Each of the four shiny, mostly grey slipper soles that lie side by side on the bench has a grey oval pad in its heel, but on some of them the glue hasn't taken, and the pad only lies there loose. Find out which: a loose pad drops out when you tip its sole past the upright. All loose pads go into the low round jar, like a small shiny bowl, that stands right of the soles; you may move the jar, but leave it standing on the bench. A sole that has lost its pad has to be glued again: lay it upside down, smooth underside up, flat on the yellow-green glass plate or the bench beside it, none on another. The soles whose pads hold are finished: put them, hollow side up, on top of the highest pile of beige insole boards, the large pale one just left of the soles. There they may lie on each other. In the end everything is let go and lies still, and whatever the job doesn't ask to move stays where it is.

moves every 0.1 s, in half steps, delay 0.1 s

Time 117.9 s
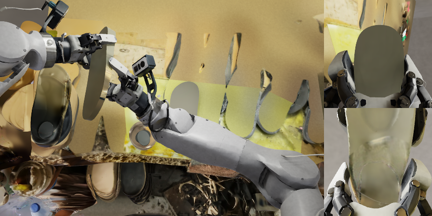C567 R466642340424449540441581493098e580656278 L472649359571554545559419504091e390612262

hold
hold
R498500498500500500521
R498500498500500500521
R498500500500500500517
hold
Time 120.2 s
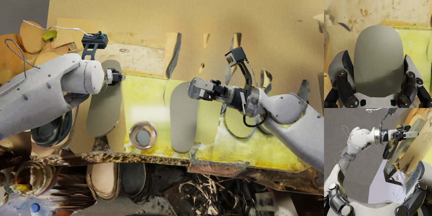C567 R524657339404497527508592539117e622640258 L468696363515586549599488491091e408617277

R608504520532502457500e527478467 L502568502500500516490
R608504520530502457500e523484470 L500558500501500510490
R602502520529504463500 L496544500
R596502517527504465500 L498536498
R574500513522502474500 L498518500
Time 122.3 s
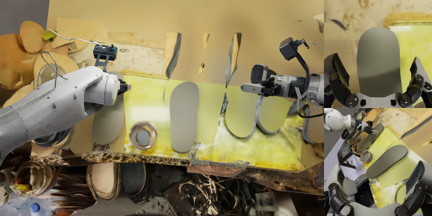C567 R560661345412533534548558566117e630631248 L468707363505587549600500490118e414623279

L480420464
L477424452
L478444456
L485460467e464486475
L492482481
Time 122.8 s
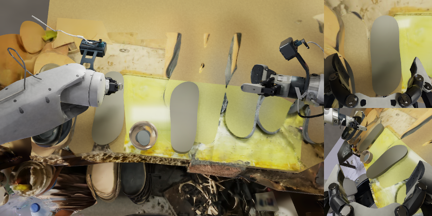C567 R560661345412533534548558566117e630631248 L463690354505587550600501490118e403613274

L499496494
L500504498
L500504498
L500504498
hold
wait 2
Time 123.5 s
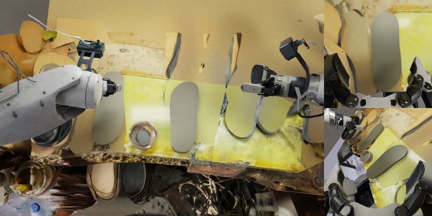C567 R560661345412533534548558566117e630631248 L462688352505587550599500490118e401613272

hold
hold
hold
hold
hold
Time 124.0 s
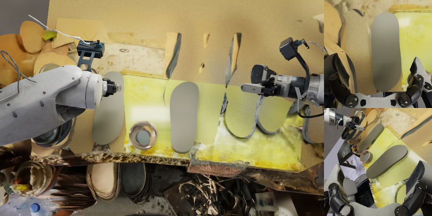C567 R560661345412533534548558566117e630631248 L462688352505587550599500490118e401613272

hold
hold
hold
hold
hold
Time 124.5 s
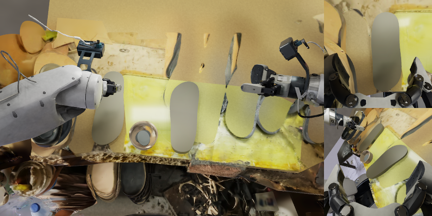C567 R560661345412533534548558566117e630631248 L462688352505587550600500490118e401613272

done
